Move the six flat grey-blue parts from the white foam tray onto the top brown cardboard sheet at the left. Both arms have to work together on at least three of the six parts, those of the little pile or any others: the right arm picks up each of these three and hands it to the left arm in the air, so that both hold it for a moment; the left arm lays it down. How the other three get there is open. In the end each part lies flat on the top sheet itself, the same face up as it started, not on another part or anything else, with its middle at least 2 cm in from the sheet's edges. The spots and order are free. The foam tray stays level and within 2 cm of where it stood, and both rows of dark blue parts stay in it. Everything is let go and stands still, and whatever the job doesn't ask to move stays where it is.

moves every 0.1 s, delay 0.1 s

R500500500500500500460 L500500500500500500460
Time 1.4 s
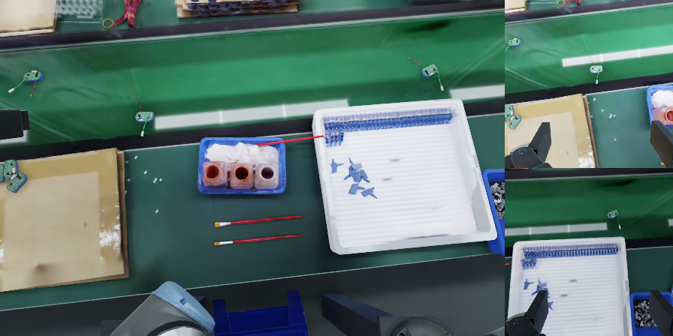C574 R604582294500586550600498503088 L424584289499588547600502499088

R500500500500500500460 L500500500500500500460
R500500500500500500461 L500500500500500500460
R500500500500500500477 L500500500500500500460
R500500500500500500494 L500500500500500500464
L500500500500500500476
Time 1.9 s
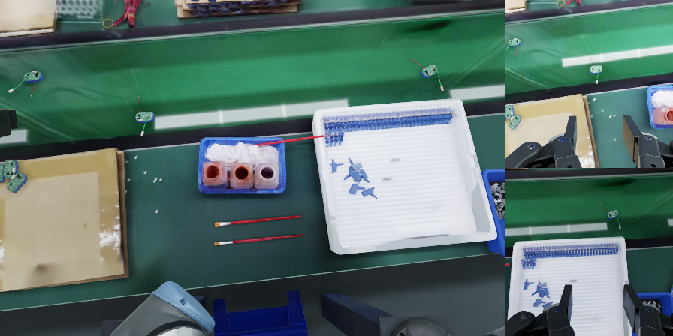C574 R604582294500586550600498503048 L424584289499588547600502499037

L500500500500500500491
hold
hold
R500504501
R499515505499497500500
R499531510498493499500
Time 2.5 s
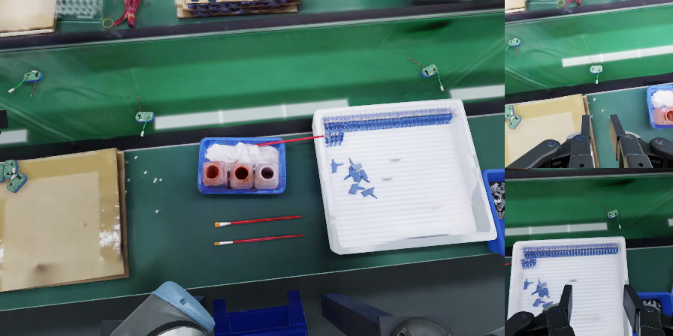C574 R604583295500586550600498503048 L424584289499588547600502499020

R500548514496489499500
R502562515496486499500
R505573513496484500500
R508580508497482500500
R511582502498482501500
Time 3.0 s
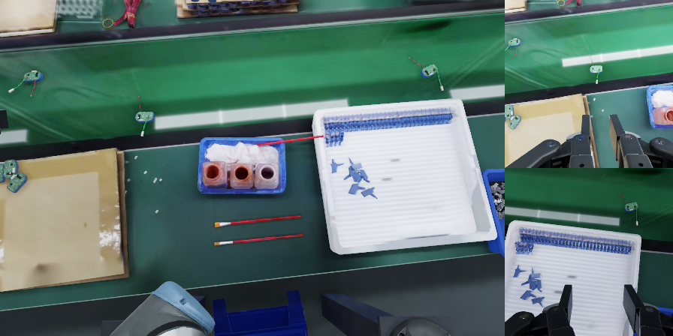C574 R605608300491589545597498522048 L424584289499588547600502499020

R512580494499482501500
R512576487500482502500
R511569482502483502500
R510559479503485503500
R507547479503488502500
